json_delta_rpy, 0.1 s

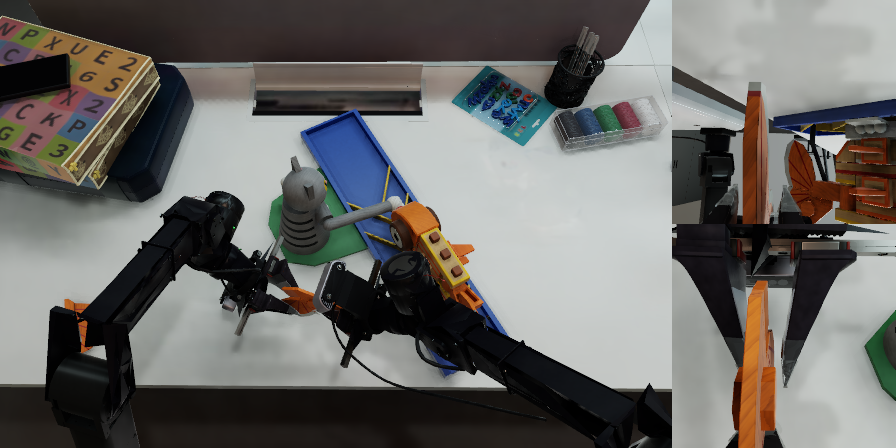R 292 36 116, 24 80 -54, 95 -32 -4, 4. L 305 81 96, -28 -73 -63, 95 -32 -5, 19. Camera 5 1 938, 47 2 -88, 0 -100 -2

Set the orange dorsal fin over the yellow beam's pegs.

{"right": {"grip": 0.00}, "left": {"position": {"x": 2.7, "y": 7.7, "z": 6.9}}}
